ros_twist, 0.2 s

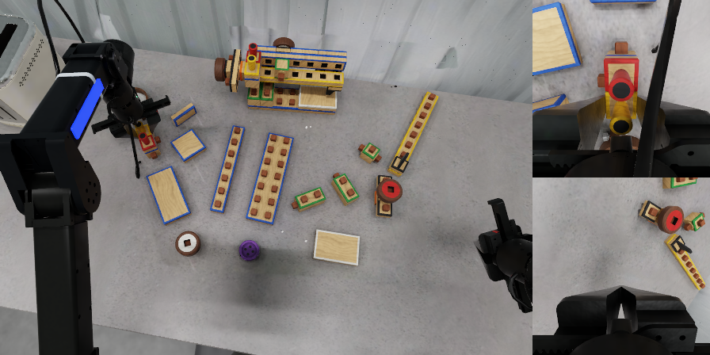R 273 -351 182, 42 0 -91, 85 35 39, 0. L 507 318 44, -1 -1 -100, -49 87 -1, 31. Camera 134 1 757, 37 3 -93, 8 -100 0

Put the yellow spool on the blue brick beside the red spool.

right_twist: {linear: {x: 0.000, y: 0.000, z: 0.000}, angular: {x: 0.00, y: 0.00, z: 0.00}}
right_gripper: {position: 0.000}
left_twist: {linear: {x: 0.034, y: 0.005, z: 0.056}, angular: {x: 0.01, y: -0.13, z: -0.01}}
left_gripper: {position: 0.000}
